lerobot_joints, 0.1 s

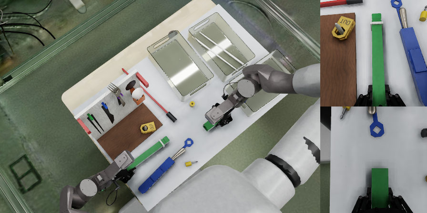R joints 27 82 -82 -95 13 -7 34, 216 -340 19, 1 41 -91, 100 -5 -1, 30. L joints -8 32 44 -91 12 15 -56, 289 29 19, -4 -65 -76, -100 5 1, 23. Camera 109 34 1206, 23 -20 -95, -64 -77 0
{"right_j1.pos": 27.4, "right_j2.pos": 82.5, "right_j3.pos": -81.7, "right_j4.pos": -95.2, "right_j5.pos": 13.4, "right_j6.pos": -6.8, "right_j7.pos": 33.6, "right_grip.pos": 42, "left_j1.pos": -8.1, "left_j2.pos": 31.9, "left_j3.pos": 43.6, "left_j4.pos": -91.1, "left_j5.pos": 11.6, "left_j6.pos": 15.2, "left_j7.pos": -55.9, "left_grip.pos": 33}

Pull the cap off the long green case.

{"right_j1.pos": 27.4, "right_j2.pos": 82.5, "right_j3.pos": -81.7, "right_j4.pos": -95.1, "right_j5.pos": 13.4, "right_j6.pos": -6.9, "right_j7.pos": 33.6, "right_grip.pos": 60, "left_j1.pos": -8.1, "left_j2.pos": 31.9, "left_j3.pos": 43.6, "left_j4.pos": -91.1, "left_j5.pos": 11.6, "left_j6.pos": 15.2, "left_j7.pos": -55.9, "left_grip.pos": 0}
